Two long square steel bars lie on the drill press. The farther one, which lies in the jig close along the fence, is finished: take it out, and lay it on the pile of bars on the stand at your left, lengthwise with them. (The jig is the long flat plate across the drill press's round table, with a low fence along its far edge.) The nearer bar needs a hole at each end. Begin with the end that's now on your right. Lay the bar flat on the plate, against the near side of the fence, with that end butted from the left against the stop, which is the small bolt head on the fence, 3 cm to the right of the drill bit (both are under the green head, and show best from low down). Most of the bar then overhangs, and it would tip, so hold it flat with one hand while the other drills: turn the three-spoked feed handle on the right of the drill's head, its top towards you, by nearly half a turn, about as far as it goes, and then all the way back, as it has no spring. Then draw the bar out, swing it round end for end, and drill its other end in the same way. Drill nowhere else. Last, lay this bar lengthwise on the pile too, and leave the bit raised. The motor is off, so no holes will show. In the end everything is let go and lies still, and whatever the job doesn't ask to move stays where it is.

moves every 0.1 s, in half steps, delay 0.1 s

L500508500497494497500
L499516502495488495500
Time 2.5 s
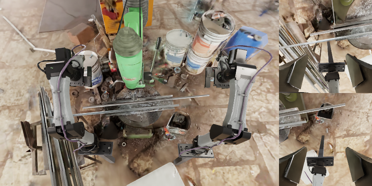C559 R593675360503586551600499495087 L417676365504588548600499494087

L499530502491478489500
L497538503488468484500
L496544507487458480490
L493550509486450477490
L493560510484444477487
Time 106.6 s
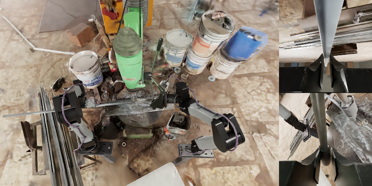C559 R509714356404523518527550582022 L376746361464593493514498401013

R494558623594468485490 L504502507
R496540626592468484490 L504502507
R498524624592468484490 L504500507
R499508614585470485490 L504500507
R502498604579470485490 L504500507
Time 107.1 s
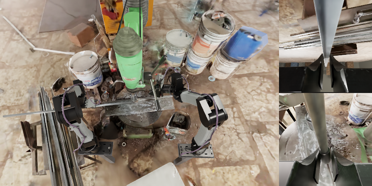C559 R508720381404522519518495598022 L376746361464593493514498401013

R502494582566472487490 L504500507
R502492565555472489490 L504500507
R504500538538476492490 L504500507
R503506519527478493490 L504500507
R503518503512482495490 L504500507
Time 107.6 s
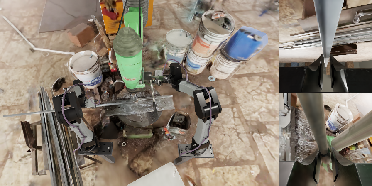C559 R509715399404522519507455589022 L376746361464593493514498401013

R504520495507484498490 L504500507
R504522495504486499490 L504500507
R504522495504488499490 L504500507
R504522495504488501490 L504500507
R504520495504488501490 L504500507
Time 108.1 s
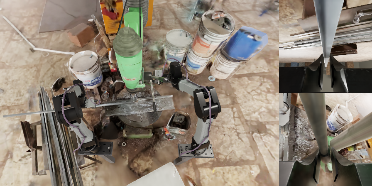C559 R508715400404523517505453588022 L376746361464593493514498401013

R504520495504490499490 L504500507
R503520497502492499490 L504500507
R503520497 L504500507
R502518499 L504500507
R502518499 L504500507
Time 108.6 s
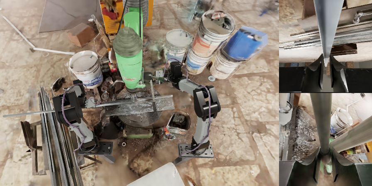C559 R509715400403521513501451587022 L376746361464593493514498401013

R502518499 L504500507
R502518499 L504500507
R502518499 L505502505
R502518499 L504500507
R502518499 L504500507
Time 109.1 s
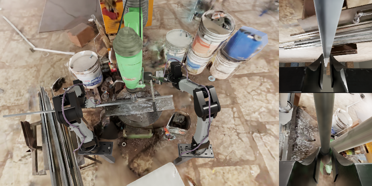C559 R509715399403521513500450587022 L376746361464593493514498401013

R502518499 L504500507
R502518499 L504500507
R502518499 L504500507
R503524490488504497490 L504500507
R501528482484504499490 L504500507
R500538454465508500490 L504500507
R500548425447512504490 L505500505
R504552391424518505490 L504500507
R505548373411524506490 L505500505
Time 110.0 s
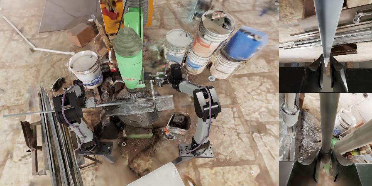C559 R508717394403520511502459591022 L376746361464593493514498401013

R507528357398530507490 L504500507
R508510348390532508490 L505500505
R511484343385534509490 L504500507
R512464341385532511490 L504500507
R514436348383532510490 L504500507
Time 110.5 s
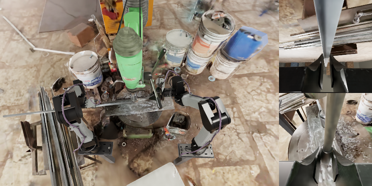C559 R509719364403522514518520596022 L376746361464593493514498401013

R515416352382530512490 L505500505
R515390365382530514490 L504500507
R516372378381530516490 L504500507
R516352399383530517490 L505500505
R515336417382530519490 L505500505
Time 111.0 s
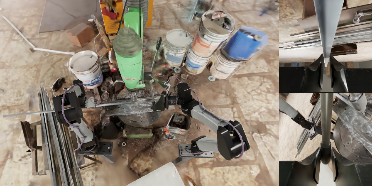C559 R512702341404525515529575559022 L376746361464593493514498401013

R514320442382530519490 L505500505
R513306460384530521490 L504500507
R513300491379534524490 L504500507
R514300516379538524490 L504500507
R513318543384540521490 L504500507
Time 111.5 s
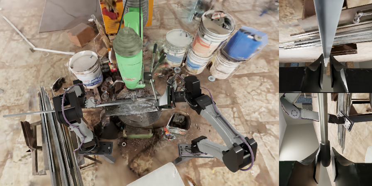C559 R514675334404527510527596501022 L376746361464593493514498401013

R512336560389538518490 L505500505
R509366565404534516490 L504500507
R507392564415532513490 L505500505
R504426551437526509490 L504500507
R501450540451522505490 L504500507
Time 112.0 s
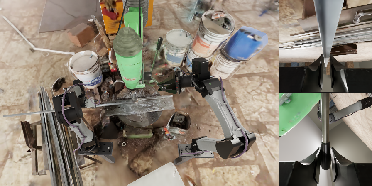C559 R516649345404525509515579441021 L376746361464593493514498401013

R500470523468518503490 L504500507
R501482513481514503490 L505500505
R500488508487512501490 L504500507
R500488506492510500490 L504500507
R499490504492510500490 L505500505
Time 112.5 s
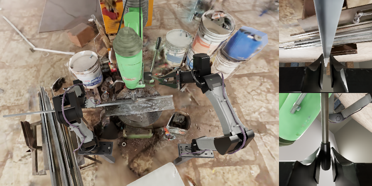C559 R516645349404525510510570430021 L376746361464593493514498401013

R501490504494510500490 L505500505
R501490504494510500490 L504500507
R501492504498508499490 L505500505
R501494502498508499490 L504500507
R501494502501506498490 L505500505
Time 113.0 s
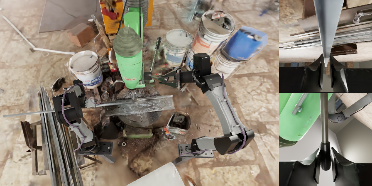C559 R516645350404525512508568427021 L376746361464593493514498401013

R500496500 L505500505
L504500507
L504500507
L505500505
L505500505
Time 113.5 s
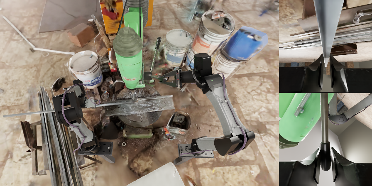C559 R516644350404526514507567426021 L376746361464593493514498401013

R499498496 L505500505
L505500505
L505500505
L505500505
L505500505
R500500494504498501514 L498498506501506498490
R500502494506498500514 L493496504501506498490
R503500488508496500525 L479494502501508498490
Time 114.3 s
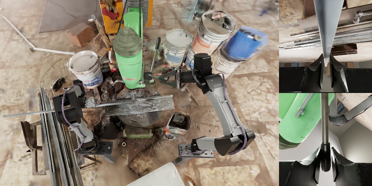C559 R516645352405527517506567426028 L376746361464593493513498401013

R505496476509490505514 L463492498502508499490
R513492470509486507513 L447484489
R520488466508484508505 L433474481499502502490
R536482462508484508500 L423454472498500508490
R547474459507484510500 L415436470496498513490
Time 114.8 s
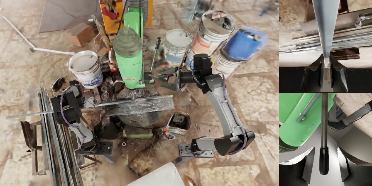C559 R517648353407531520507569428051 L374748361471596496513500401012

R557464454507482512500 L413422471499494516490
R558452448508480515500 L411412477503490518490
R548468462519484505500 L411406477505484518490
R536494483526488495500 L411404471507480521490
R532520503535494481500 L418408458503476519490
